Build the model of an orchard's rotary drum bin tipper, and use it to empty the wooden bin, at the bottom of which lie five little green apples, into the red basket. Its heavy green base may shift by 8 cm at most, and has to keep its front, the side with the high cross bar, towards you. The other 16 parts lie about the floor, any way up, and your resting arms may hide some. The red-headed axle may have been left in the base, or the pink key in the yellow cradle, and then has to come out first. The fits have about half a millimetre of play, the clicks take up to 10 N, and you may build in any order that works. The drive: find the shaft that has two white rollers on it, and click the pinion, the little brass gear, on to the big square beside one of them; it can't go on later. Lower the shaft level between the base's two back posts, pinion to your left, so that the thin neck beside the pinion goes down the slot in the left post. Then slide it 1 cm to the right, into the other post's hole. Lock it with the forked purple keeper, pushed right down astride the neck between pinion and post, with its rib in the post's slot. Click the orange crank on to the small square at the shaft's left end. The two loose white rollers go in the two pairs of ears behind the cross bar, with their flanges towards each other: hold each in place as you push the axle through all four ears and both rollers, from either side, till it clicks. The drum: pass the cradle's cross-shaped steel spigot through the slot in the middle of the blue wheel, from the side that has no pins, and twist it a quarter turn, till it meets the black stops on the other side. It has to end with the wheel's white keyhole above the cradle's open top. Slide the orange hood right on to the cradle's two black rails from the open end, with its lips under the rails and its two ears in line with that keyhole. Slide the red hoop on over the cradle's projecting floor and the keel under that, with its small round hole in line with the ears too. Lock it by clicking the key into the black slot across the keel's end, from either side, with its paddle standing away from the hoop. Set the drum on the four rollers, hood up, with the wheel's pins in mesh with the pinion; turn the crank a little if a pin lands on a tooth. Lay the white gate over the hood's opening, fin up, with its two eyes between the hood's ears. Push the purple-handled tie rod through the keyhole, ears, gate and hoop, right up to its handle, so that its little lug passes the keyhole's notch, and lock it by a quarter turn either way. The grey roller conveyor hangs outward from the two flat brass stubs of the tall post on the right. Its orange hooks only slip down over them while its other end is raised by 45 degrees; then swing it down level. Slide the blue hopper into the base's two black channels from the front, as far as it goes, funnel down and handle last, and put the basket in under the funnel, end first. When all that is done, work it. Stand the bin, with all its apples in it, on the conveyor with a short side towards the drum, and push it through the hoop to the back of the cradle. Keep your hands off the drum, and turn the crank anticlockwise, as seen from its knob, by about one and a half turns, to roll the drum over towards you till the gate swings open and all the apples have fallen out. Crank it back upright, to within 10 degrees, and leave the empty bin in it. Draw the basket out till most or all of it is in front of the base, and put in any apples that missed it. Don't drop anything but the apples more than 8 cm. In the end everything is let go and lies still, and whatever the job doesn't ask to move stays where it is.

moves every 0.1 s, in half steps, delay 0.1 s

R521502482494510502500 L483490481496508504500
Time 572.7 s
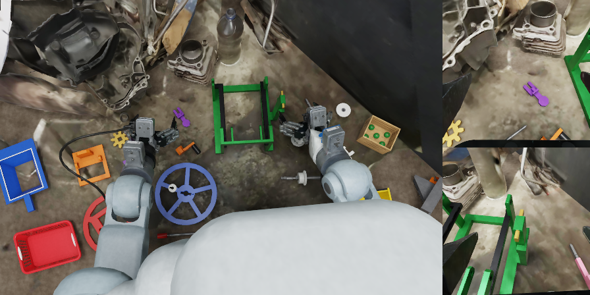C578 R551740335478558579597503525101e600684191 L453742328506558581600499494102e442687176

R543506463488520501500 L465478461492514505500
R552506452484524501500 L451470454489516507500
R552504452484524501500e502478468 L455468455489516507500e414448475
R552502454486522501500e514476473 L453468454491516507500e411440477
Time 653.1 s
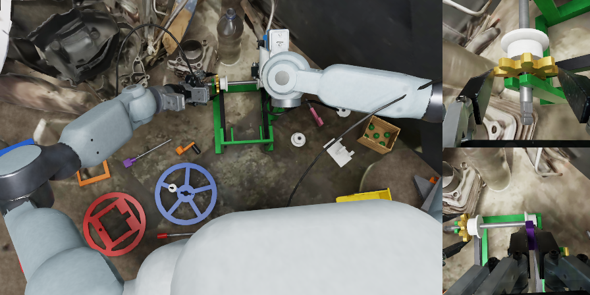C578 R527729357497588547600501505007e614641296 L495766360568559544505555417062e406665266

L500500500500500500460
L500502500500500500460
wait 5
L500502498500502502490
L502502498
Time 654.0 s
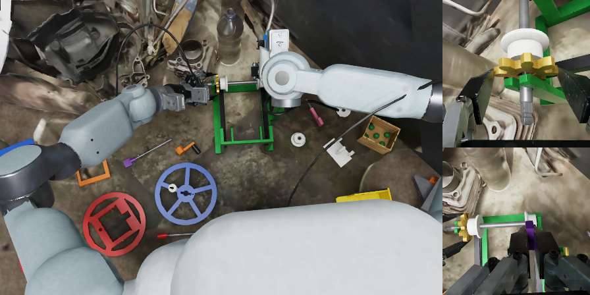C578 R527729357497588547600501505007e614641296 L495766360568559544505555417062e406665266

L506502498
L508502499
L508502499
L510500499
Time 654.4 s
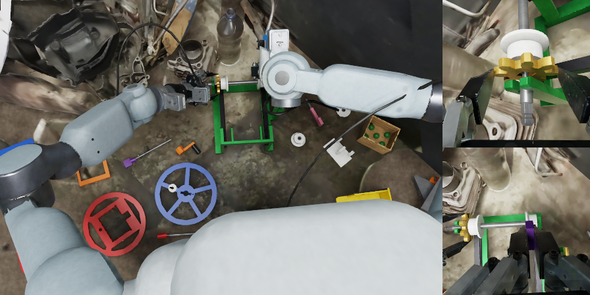C578 R527729357497588547600501505007e614641296 L496766360568560543504555417062e407665267

L510500497
L508498497
L510496495
L512494495
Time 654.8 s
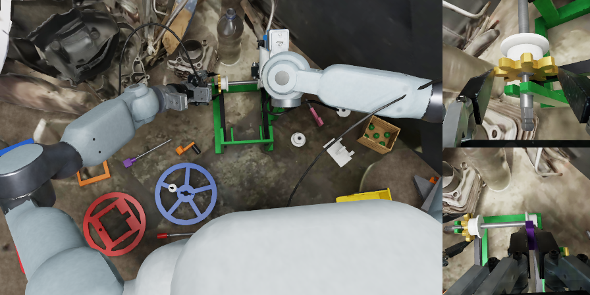C578 R527729357497588547600501505007e614641296 L497766360567560543504555417062e407665267

L515494493
L515494493
L514494495
L512494495
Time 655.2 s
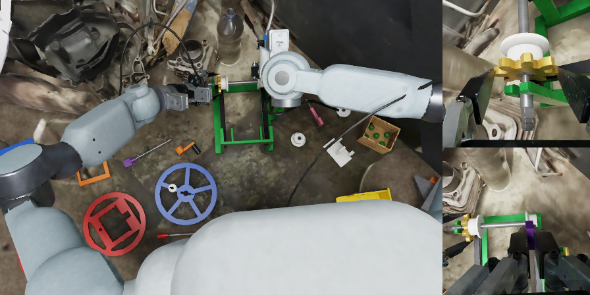C578 R527729357497588547600501505007e614641296 L497766360566561544504555417062e407665267

L512494495
L514494495
L514494495
L512494495
L512494495
L514494495
L514494495
L512494495
L512494495
L514494495
L514494495
L512494495
L512494495
L514494495
L514494495
L512494495
L512494495
L514494495
L514494495
L512494495
L512494495
L514494495
L506498496
L500502498500500500490
L500502498500500500520
L502500498500500500520
L502500498500500500517
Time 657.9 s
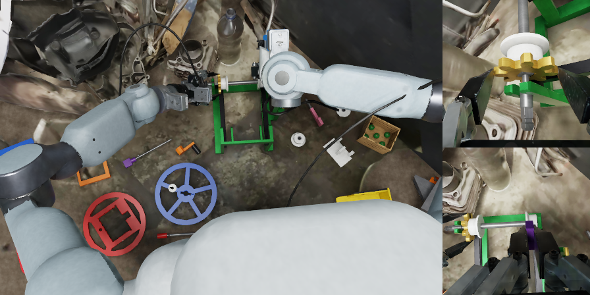C578 R527728357497588547600501505007e614641296 L497766360567560544504555417069e407665267

L502500498500500500506
hold
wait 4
L483486491
L467470479
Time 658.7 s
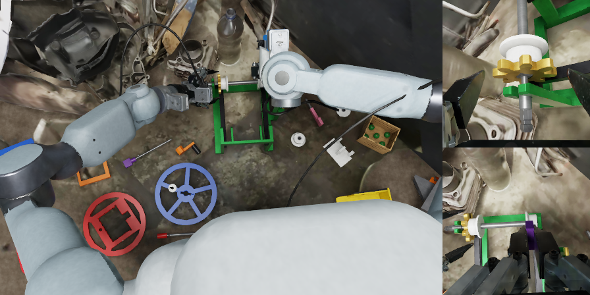C578 R527728357497588547600501505007e614641296 L497766360567560544504555417080e407665267

R474506502 L456462475
R445512506 L462456473
R433516507 L462454473
R439518507 L462452475
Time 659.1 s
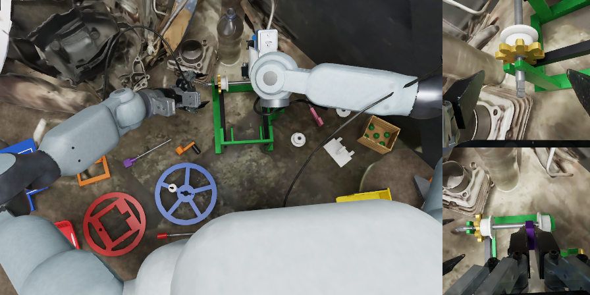C578 R520729358496588547600501506007e608643299 L488759354566561544504555417080e397659260

R441520508 L462452475
R439520507 L462452475
R441518510 L477470486
R443518510 L496486498
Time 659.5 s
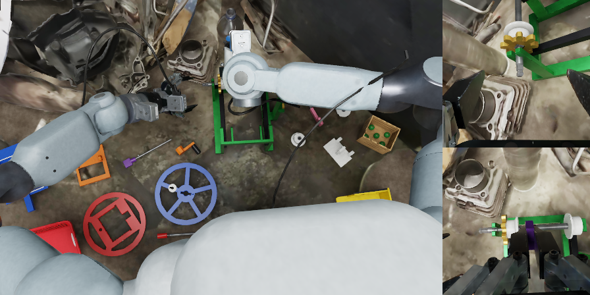C578 R508732359496588547600501506007e597647304 L480752349566561544504555417080e390653254

R467512506 L506494500
R473514506498502500494 L504496502
R471514508e465496511 L502496502
R465514505e461496513 L502496502
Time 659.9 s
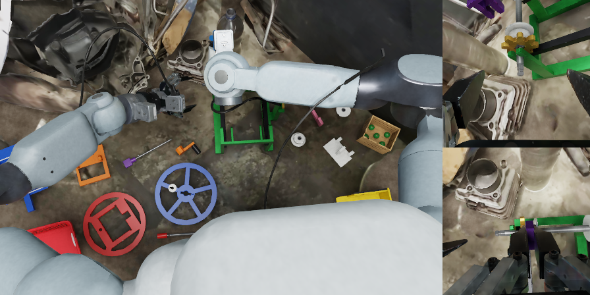C578 R497735360496589546600501505007e587649306 L480750348566561544504555417080e389652253

R481506509 L500496502
R495512510 L500496502
R499518508 L500496502
R502520506
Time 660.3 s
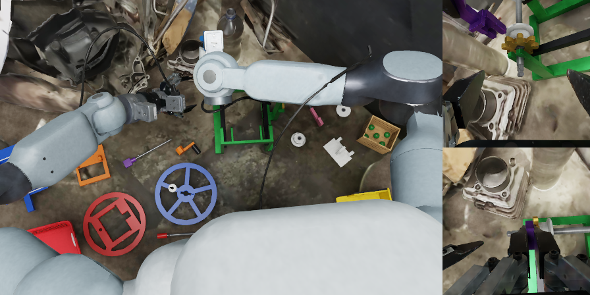C578 R493737361496589546600502505007e582649308 L480750348566561544504555417080e389652253

R500520504
R500518504
R502518504
R502518504
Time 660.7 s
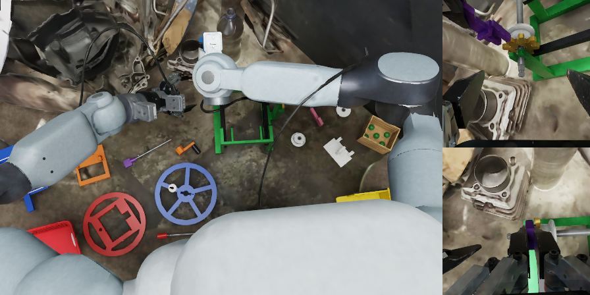C578 R492740362496589546600502505007e581650307 L480750348567561544504555417080e389652253

R502514502
R502508500
R502504500e498492504
Re498492504
